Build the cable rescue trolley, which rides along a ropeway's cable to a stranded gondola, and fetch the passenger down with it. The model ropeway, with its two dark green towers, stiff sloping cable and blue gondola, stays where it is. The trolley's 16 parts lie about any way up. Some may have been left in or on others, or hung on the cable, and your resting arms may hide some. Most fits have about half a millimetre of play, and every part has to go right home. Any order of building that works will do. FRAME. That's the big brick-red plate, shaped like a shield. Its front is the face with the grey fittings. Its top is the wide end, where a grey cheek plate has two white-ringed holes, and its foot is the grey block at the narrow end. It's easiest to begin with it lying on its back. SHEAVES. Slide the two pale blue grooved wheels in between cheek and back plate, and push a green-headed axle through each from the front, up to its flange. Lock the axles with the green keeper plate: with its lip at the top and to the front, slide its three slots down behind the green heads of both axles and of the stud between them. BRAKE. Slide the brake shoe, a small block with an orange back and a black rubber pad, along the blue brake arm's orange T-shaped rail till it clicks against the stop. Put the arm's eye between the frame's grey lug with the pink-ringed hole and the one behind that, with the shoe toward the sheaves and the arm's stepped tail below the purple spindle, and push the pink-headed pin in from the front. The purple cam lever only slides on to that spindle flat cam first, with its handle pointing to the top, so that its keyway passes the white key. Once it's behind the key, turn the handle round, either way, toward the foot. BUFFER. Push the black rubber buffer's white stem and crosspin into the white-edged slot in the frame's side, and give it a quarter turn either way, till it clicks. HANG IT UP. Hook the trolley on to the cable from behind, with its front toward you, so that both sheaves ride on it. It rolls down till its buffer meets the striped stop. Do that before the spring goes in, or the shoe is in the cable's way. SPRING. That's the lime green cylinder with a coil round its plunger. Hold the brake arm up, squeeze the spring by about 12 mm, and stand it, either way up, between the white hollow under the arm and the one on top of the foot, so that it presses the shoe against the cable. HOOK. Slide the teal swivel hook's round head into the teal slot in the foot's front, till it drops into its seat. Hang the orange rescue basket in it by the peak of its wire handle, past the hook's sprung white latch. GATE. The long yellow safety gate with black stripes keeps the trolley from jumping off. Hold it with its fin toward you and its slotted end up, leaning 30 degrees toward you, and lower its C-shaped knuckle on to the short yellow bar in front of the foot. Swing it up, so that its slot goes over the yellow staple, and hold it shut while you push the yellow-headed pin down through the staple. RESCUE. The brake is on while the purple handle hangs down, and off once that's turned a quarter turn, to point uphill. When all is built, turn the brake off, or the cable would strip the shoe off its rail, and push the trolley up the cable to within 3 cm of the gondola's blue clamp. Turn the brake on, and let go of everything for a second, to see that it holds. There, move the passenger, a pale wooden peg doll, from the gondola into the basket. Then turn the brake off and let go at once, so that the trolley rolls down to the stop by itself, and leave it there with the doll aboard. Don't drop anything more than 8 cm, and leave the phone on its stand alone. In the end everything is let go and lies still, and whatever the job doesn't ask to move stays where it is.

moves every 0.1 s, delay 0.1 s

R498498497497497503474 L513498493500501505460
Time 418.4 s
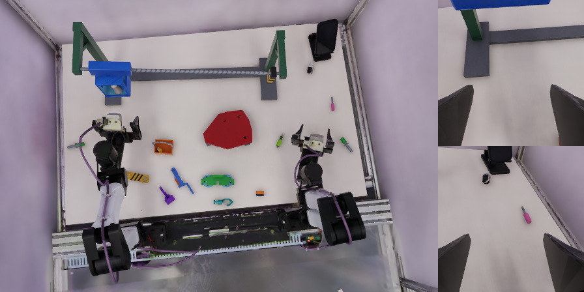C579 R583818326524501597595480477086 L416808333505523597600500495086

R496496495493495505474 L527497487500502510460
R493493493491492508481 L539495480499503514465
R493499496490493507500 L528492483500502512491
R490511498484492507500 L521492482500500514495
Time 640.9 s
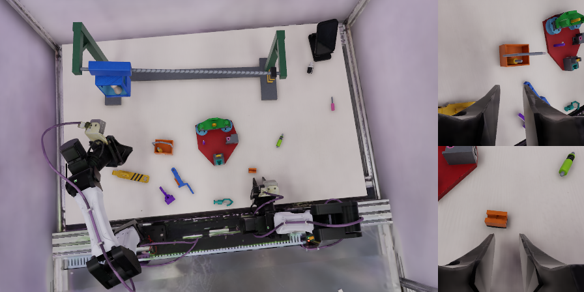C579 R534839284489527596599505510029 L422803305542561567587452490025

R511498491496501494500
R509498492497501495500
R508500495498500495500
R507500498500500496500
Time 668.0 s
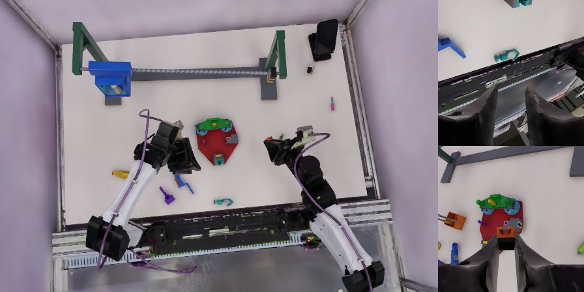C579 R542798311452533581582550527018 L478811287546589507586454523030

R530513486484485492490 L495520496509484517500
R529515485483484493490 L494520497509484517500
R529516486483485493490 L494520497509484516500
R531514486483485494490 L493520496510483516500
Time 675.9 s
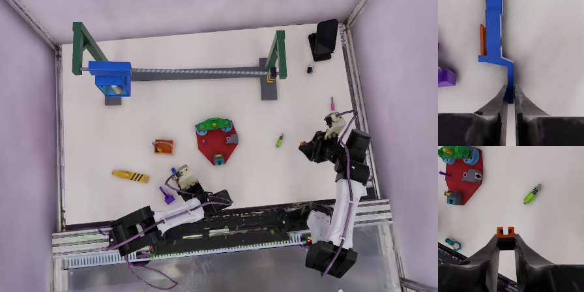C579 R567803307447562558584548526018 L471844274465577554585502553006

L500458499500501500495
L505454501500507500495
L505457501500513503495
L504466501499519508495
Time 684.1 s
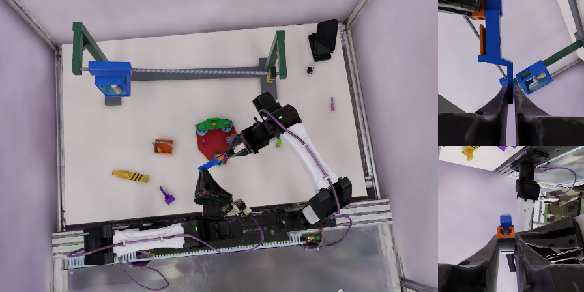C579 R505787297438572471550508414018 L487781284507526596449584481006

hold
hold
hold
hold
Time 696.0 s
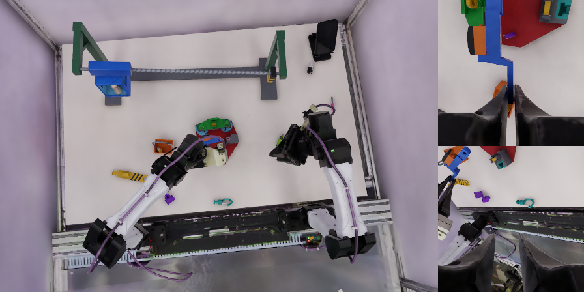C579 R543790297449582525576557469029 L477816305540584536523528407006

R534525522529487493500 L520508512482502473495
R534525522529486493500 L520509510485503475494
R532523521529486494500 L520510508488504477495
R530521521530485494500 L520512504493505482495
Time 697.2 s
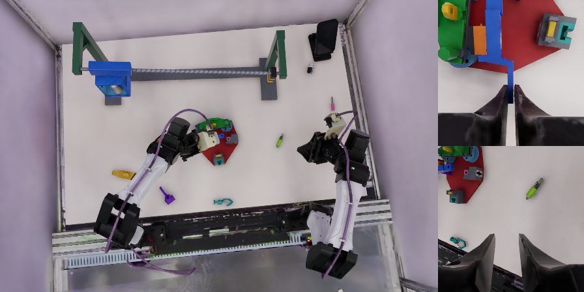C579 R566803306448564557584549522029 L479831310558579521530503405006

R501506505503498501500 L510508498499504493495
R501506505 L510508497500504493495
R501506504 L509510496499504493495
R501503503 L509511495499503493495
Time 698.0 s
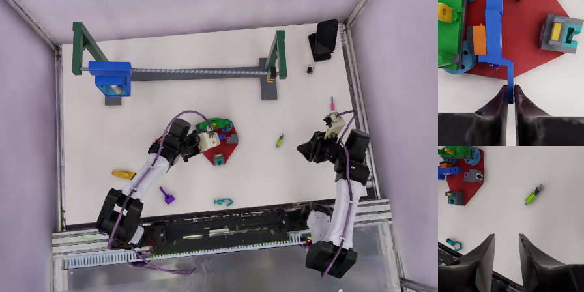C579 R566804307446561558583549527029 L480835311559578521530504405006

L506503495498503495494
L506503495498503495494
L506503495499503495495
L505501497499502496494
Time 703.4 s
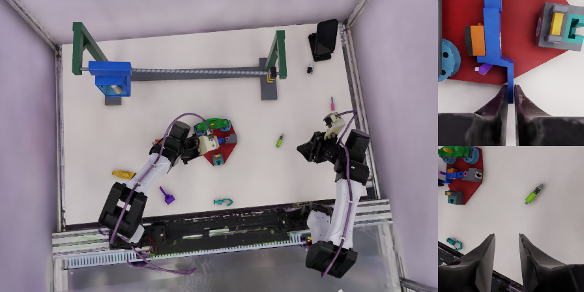C579 R566804307446561557583549526029 L479842308558580517528500404006

L503496505
L504496506
L504496506
L504496506
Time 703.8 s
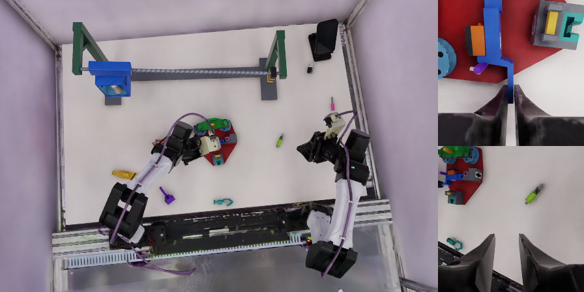C579 R566804307446561557583549526029 L479842307556581516528500404006

L504497505
L504499505
L504500503
L504501503
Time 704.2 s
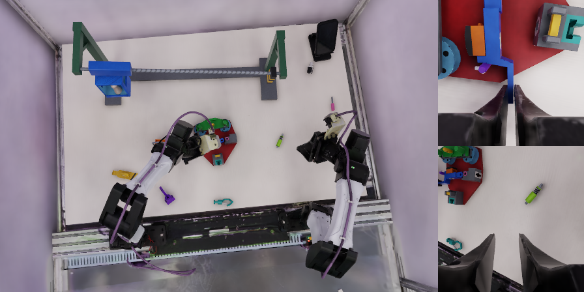C579 R566804307446561557583549526029 L479841308555582517530499405006

L503501502
L503502502
L503502501
L503501501
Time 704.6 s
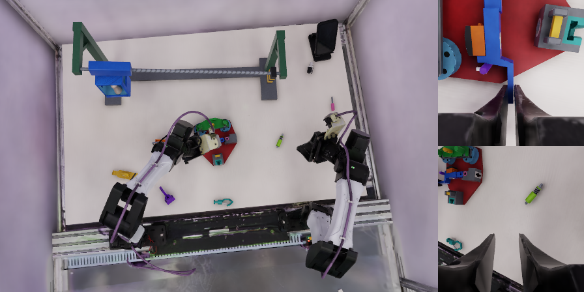C579 R566804307446561557583549526029 L480841308555582516530499405006

L503499502
L502498501
hold
hold
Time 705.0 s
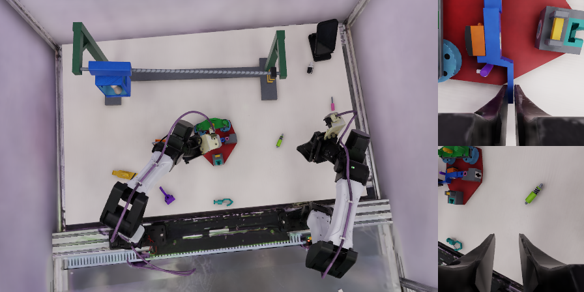C579 R566804307446561557583549526029 L480841309555582517530500405006

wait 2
L500500499499499501494
L499500498498499503495
L499500498498499503494
L499500499498499503494
L499501499
L499501499
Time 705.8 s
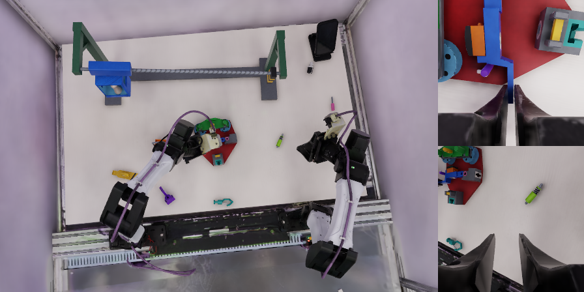C579 R566804307446561557583549526029 L480841309554582516530499405006

L499502499
L499502499
L499502499
L499501499
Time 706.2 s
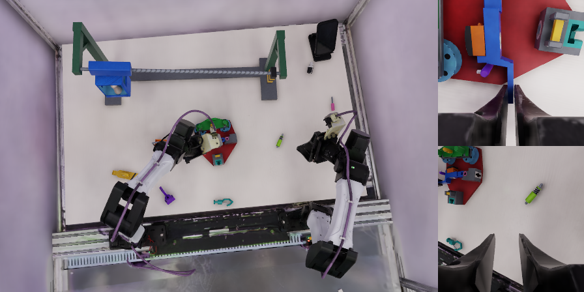C579 R566804307446561557583549526029 L480841309553583516531499405006

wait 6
L500502500
L502503501
L504504501
L506503502
L507501503
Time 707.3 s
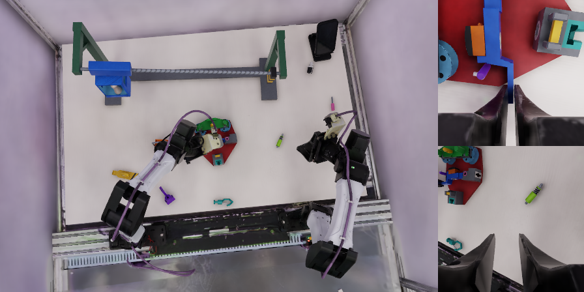C579 R566804307446561557583549526029 L480842308553584515530498405006

L508501504
L510502504
L509502504
L507501504
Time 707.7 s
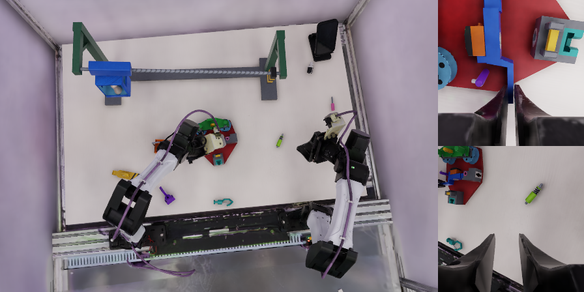C579 R566804307446561557583549526029 L483842308553584515530498405006

L507501504
L505501504
L504501503
L502502502
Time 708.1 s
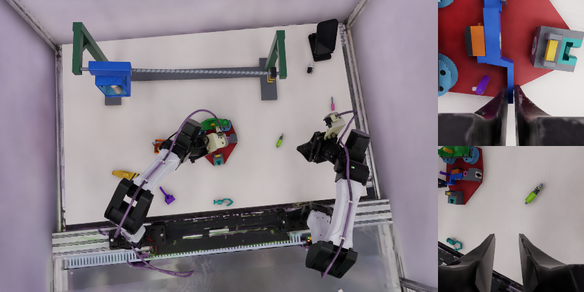C579 R566804307446561557583549526029 L484842309553584515530498405006

L501502502
L501502502
L501501502
L501501502
L500501502
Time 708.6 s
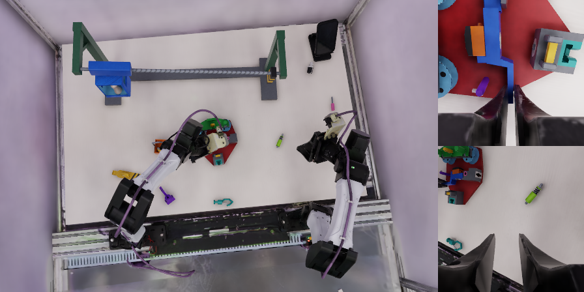C579 R566804307446561557583549526029 L485842309553584515530498405006

L499501502
hold
hold
hold
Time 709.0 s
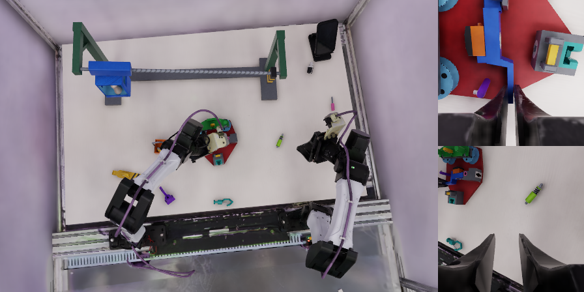C579 R566804307446561557583549526029 L485842309553583516530499405006

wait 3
L497501500
L495501500
L495501499
L496501498
L497501498
L497501498
L496501498
L497501498
L497500498
L497500498
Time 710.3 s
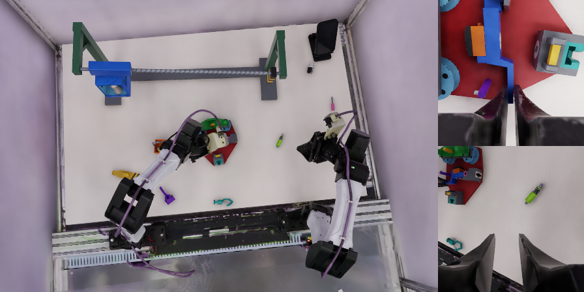C579 R566804307446561557583549526029 L485842310554583516530499405006

L497500498
L497500498
L498500498
L498500498
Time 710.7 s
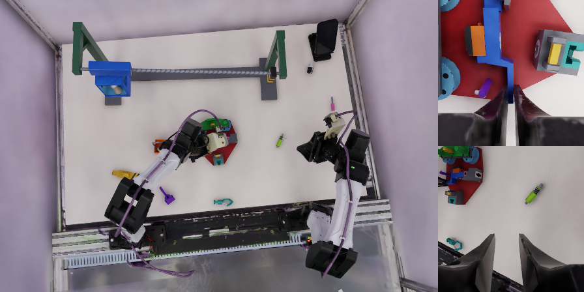C579 R566804307446561557583549526029 L485842310554583516530499405006

L498500497
L498500497
L498500498
L498500498
L498500498
L499500498
L499500498
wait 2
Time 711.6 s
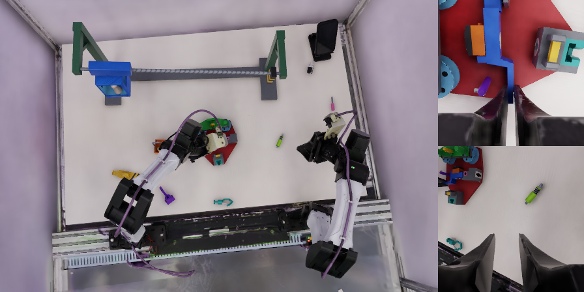C579 R566804307446561557583549526029 L484842309553583516530499405006

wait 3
L501501501
L501501501500500500514
L501500501501500500507
L501500501501500500506
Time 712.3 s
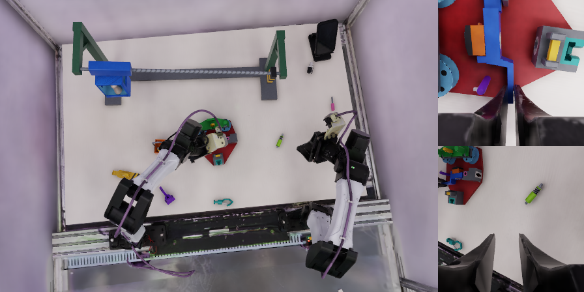C579 R566804307446561557583549526029 L484843309553584515530498405011

L504498504
L506496506503500497500
L507495507503501497500
L507495507503501497500
L506490506503501497500
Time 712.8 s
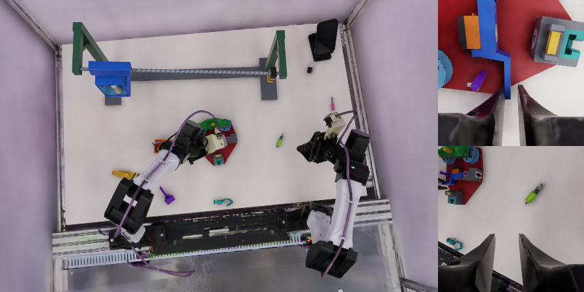C579 R566804307446561557583549526029 L483844308551585514531498405013

L506484506502500497500
L504478505502500497500
L504472504502501497500
L491456499502501498500
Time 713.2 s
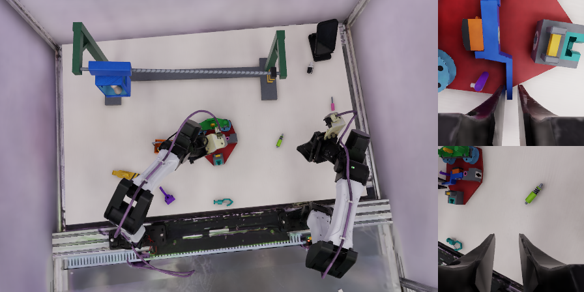C579 R566804307446561557583549526029 L483842309552584515531499405013

L477444493
L478454492
L485470493
L496490492497503500500
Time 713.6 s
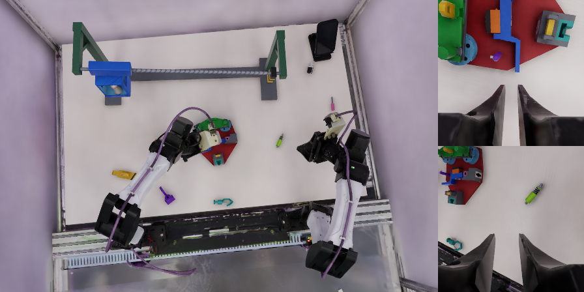C579 R566804307446561557583549526029 L478828310553582521533503406013

L499502492495503500500
L501502494496503500500
L502501496497502499500
L503501497497502499500
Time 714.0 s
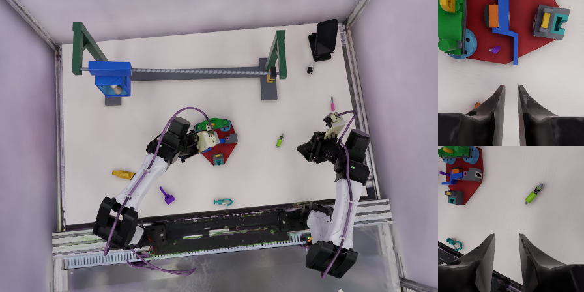C579 R566804307446561557583549526029 L477827308553583519532501405013

L503501500
L502501501
L501502501
hold
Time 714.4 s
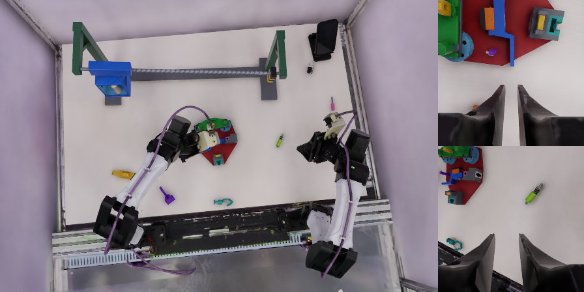C579 R566804307446561557583549526029 L478827307554583516530499405013

hold
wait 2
R510508509503503497507
R520516517506506494507
R527521523508508491506
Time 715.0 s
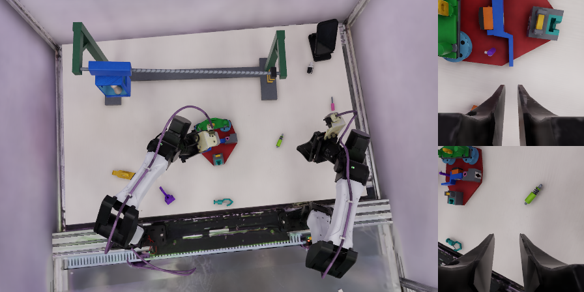C579 R567805308447561558584548526033 L478827307554583516530499405013

R533523528510509489500
R535521532513509488500
R535519532514509488500
R537519533514509487500
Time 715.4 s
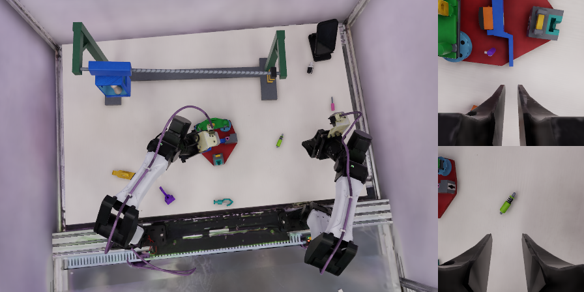C579 R576814314458561567589540520036 L478827307554583515530498405013

R538517535515509486500
R537515534515509486500
R538515534516509486500
R539514535516510485500
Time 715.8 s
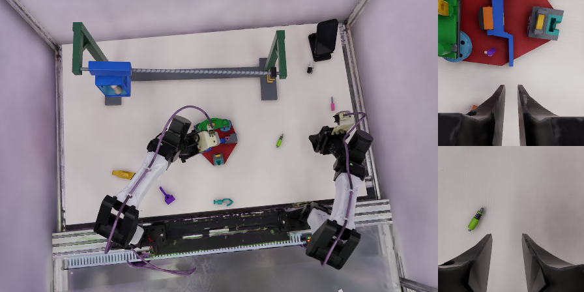C579 R584822321469558575594530516036 L478827307554583515530499405013

R539512535516510485500
R540512536517510485500
R540509536517510485500
R539507534517510486500
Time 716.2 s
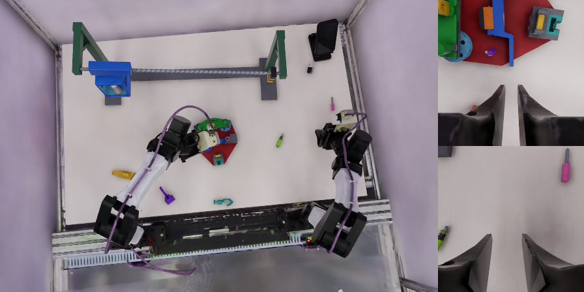C579 R592830328479555581597520511036 L478827307554583516530499405013

R531499527515508488500
R528495524514507489500
R525492522513507489500
R523496520512506490500
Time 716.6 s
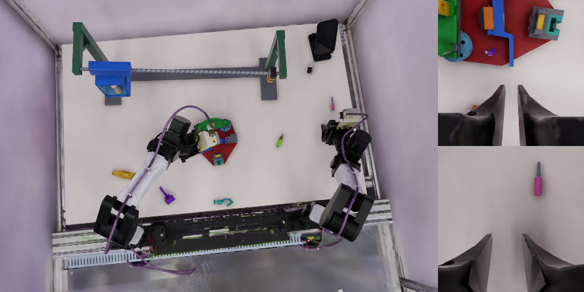C579 R599834334489548587599512506036 L478827307554583516530499405013

R520499516510506492500
R517497514509505493500
R516494512508505494500
R516493511508505494500
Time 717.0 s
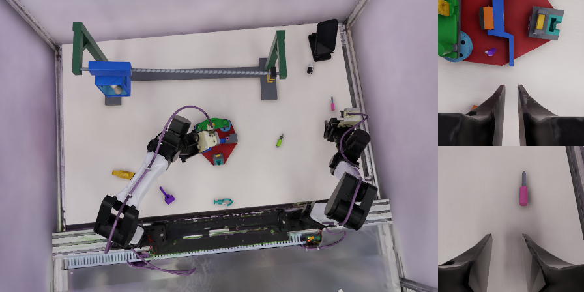C579 R603837338495544590600506503036 L478827307554583516530499405013

R515495510507504495500
R514498509506504495500
R512497508505504496500
R510495506505503496500
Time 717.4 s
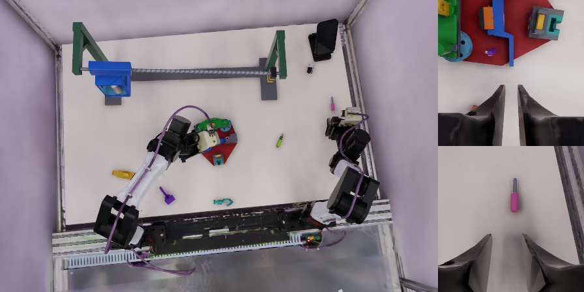C579 R605838340498541591600504501036 L478827307554583516530499405013

R508493505504503496500
R507493504504502497500
R506494503503502497500
R505495503503502498500
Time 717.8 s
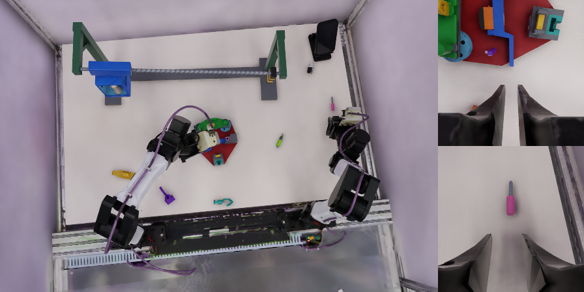C579 R607837341499539592600502500036 L478827307554583516530499405013

R505496502502502498500
R503498501
hold
hold
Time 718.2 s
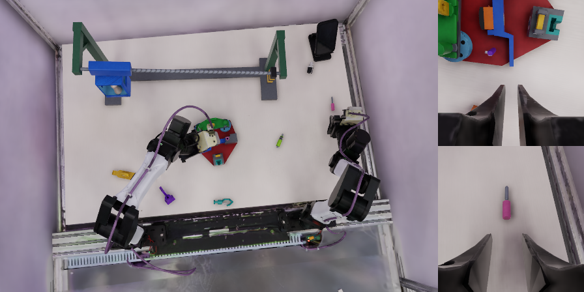C579 R608836342502537593600500498036 L478827307554583516530499405013

hold
hold
R499499505492499501494
R498498511484499501494
R499496516477499501495
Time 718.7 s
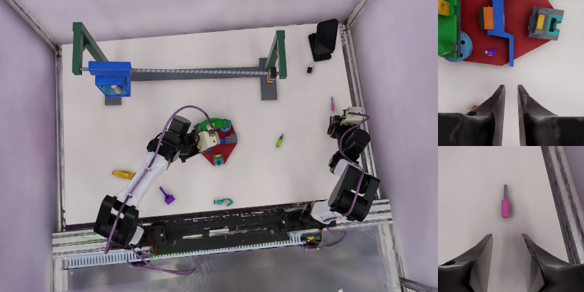C579 R608837342502540592600501497033 L478827307554583516530499405013

R498491518475499500500
R495495512471499500500
R494502505468500501500
R494508502466500502500
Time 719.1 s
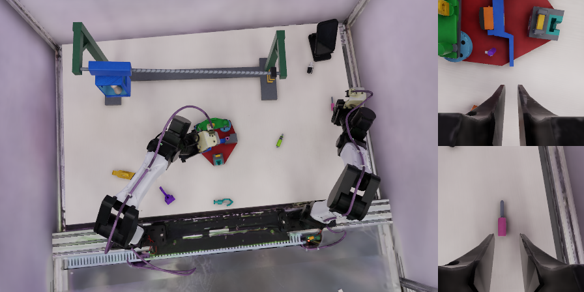C579 R609831352503558582600500497030 L478827307554583516530499405013

R494513498464500502500
R493514495463499502500
R493509495464499502500
R492506491472499501500
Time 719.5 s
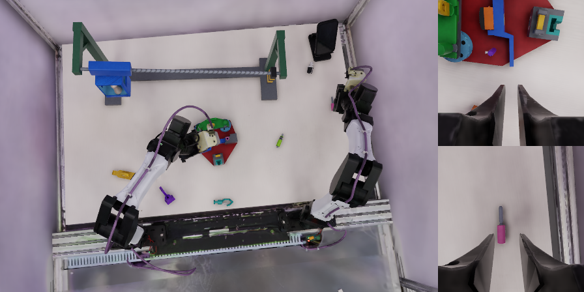C579 R610832357503576565600500496030 L478827307554583516530499405013

R492505488474499501500
R491504486475499502500
R493500493477498501500
R493498493483498501500
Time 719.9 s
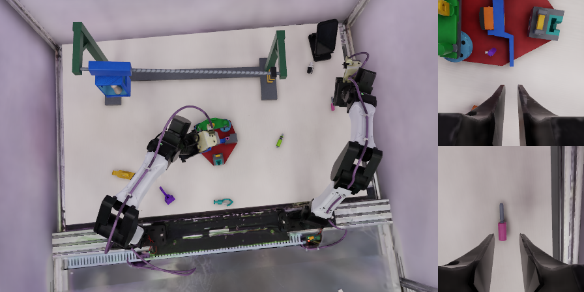C579 R610833358502588548600500496030 L478827307554583516530499405013

R491498489482498501500
R491497489482499502500
R493495497481499501500
R492496495482499501500
